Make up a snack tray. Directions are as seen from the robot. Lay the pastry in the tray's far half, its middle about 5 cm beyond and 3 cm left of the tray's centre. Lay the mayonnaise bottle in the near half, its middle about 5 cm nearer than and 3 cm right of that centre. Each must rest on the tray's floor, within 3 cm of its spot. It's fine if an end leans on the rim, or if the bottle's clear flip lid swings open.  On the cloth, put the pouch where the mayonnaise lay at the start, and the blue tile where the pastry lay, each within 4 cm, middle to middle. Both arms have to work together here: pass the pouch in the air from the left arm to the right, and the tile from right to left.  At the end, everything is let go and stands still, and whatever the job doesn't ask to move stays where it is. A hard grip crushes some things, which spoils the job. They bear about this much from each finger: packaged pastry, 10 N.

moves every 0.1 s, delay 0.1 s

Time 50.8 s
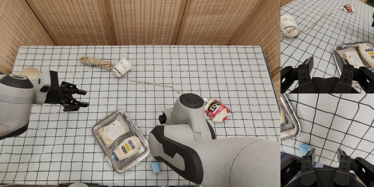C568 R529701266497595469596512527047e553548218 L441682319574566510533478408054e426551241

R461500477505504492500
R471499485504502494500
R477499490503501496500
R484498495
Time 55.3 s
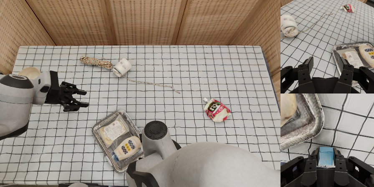C568 R514714253505596473598500520028e542552229 L441682319575566510533478408054e426551241

R502498500
R502498500
R502498500
R502498500
R502498500
R502498500
R501498500
R501498500
R501498500
R501498500
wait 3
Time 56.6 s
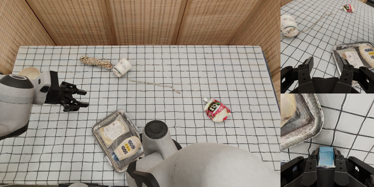C568 R514714254505596473598500520028e542551229 L441682319575566510533478408054e426551241

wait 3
R501497499
R501493499
R500480500
R499469502501501500490
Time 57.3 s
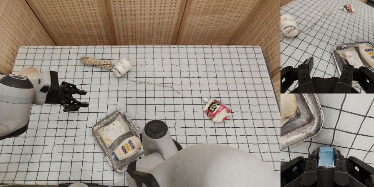C568 R515713253506596472598500520028e543551226 L441682319575566510533478408054e426551241

R492461511502505499490
R485457520503510499490
R471458537503520497490
R459460551503529495490
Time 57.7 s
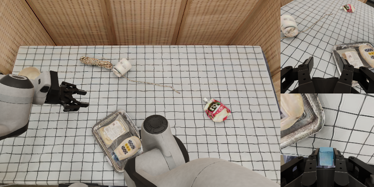C568 R512703256505596472599499514028e547549217 L441682319575566510533478408054e426551241

R448467565501536494490
R444474573500539493490
R443483578498540492490
R442493579496541492490
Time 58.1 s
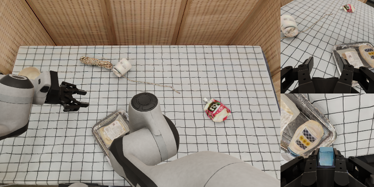C568 R498689271498597476598497479028e548548215 L441682319575566510533478408054e426551241

R441503580495541491490
R441509581494541491490
R441514581493541491490
R442516582493540492490
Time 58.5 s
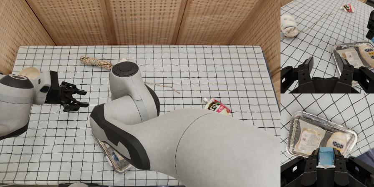C568 R481683291493597475580491441028e543552230 L441682319575566510533478408054e426551241

R448519576494536492490
R452520569494533492490
R461521558495527492490
R467521549496522493490
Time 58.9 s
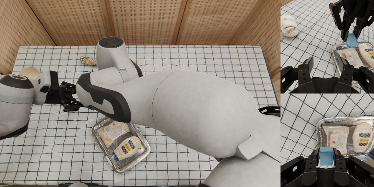C568 R466684310487595473552483416028e536560247 L441682319575566510533478408054e426551241

R476520539498516493490
R483519532498512494490
R490517524499508495490
R495516519500506495490
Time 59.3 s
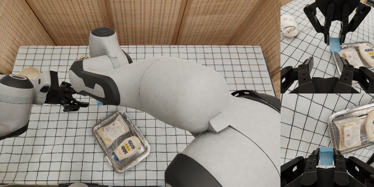C568 R458685319485595472538479410028e532566254 L441682319575566510533478408054e426551241

R499515515500504495490
R501514513500502496490
R501514512501501496490
R501514512501501496490
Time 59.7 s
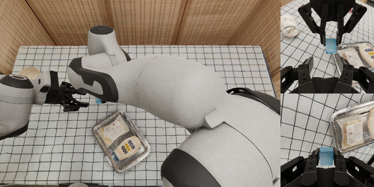C568 R457686321485595471535478409028e531568256 L441682319575566510533478408054e426551241

R502514511501501496490
R501514510500501497490
R500511507
R499506504
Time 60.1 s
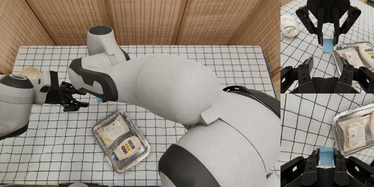C568 R458689323487595472533477408028e530570258 L441682319575566510533478408054e426551241

hold
R500496500
R500495498
R501495498
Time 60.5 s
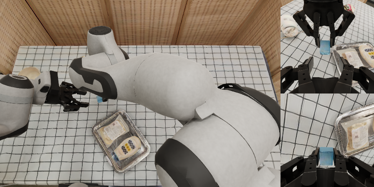C568 R457690324488595472533477408028e530571260 L441682319575566510533478408054e426551241

R501496497
R502497497
R502497497
R502497497
R502498497
R502499497
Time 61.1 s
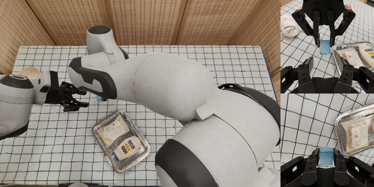C568 R457689324488595472533477408028e530571259 L441682319575566510533478408054e426551241

R502500497
R502501497
R502501498
hold
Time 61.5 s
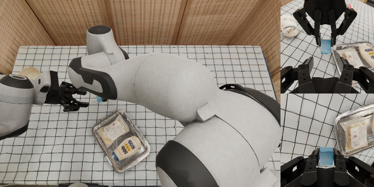C568 R457689323488595472533477409028e530571259 L441682319575566510533478408054e426551241

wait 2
R499500502
R499500502
R499500502
hold
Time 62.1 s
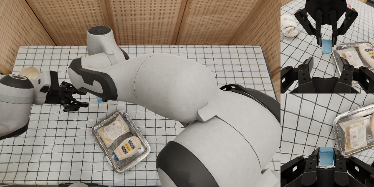C568 R458689323488595472533477409028e530570259 L441682319575566510533478408054e426551241

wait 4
L503502501
L505504502
L513510503
L520515505
L525519506
